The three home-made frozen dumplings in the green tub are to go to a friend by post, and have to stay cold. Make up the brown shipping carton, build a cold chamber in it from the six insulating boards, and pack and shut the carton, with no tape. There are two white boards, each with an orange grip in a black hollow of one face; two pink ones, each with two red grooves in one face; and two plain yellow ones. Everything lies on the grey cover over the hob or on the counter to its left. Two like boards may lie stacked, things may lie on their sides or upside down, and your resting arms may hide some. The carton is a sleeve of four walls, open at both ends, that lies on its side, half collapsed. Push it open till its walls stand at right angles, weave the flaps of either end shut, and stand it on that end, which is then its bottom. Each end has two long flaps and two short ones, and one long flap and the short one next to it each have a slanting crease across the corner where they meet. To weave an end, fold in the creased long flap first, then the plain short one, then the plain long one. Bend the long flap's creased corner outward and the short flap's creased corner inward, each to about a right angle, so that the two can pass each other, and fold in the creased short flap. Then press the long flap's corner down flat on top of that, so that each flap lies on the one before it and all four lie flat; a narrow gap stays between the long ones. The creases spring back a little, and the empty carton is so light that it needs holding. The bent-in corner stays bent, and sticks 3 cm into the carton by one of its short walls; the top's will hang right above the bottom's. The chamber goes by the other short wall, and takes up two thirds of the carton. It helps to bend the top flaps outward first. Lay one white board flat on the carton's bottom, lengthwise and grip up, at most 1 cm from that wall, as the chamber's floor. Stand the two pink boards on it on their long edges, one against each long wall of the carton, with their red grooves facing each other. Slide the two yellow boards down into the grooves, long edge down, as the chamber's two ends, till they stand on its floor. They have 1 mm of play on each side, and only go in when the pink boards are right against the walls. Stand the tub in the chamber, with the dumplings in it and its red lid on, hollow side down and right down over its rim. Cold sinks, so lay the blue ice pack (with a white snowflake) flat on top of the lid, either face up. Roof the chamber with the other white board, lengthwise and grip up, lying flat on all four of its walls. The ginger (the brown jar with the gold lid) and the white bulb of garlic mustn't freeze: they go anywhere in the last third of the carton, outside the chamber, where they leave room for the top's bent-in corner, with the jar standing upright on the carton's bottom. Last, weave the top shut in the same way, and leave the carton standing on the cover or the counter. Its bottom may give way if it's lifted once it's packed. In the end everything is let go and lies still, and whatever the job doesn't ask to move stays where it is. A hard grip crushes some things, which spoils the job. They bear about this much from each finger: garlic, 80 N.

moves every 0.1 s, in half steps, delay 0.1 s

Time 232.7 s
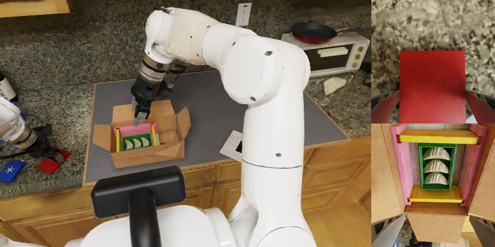C544 R457629391460591491524501403075e531551333 L374682388510597523593500464069e383576301

R569484518515492483500 L507422505502504500490
R567484519515492483500 L517424503502508502490
R569486518517492482500 L526428499502510502490
R569486518517492482500 L534430497502512500490
